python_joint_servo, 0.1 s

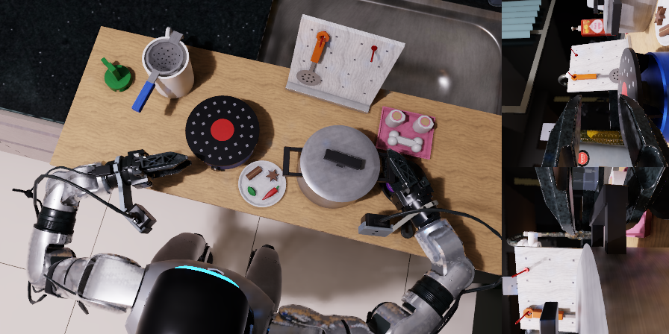R joints -21 -66 -3 36 -20 -70 19, 341 -232 86, 73 67 -9, -7 -6 -100, 36. L joints 8 48 17 -13 20 -64 -17, 222 119 111, 46 -89 6, 4 -5 -100, 32. Camera 66 -52 848, 24 7 -97, 29 -96 0
right.servo_j([-0.375, -1.156, -0.060, 0.622, -0.344, -1.217, 0.335])
right.gripper.move(0.036)
left.servo_j([0.143, 0.845, 0.302, -0.228, 0.352, -1.117, -0.293])
left.gripper.move(0.032)

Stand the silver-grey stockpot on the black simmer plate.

left.servo_j([0.129, 0.630, 0.109, -0.567, 0.515, -0.795, -0.399])
left.gripper.move(0.035)
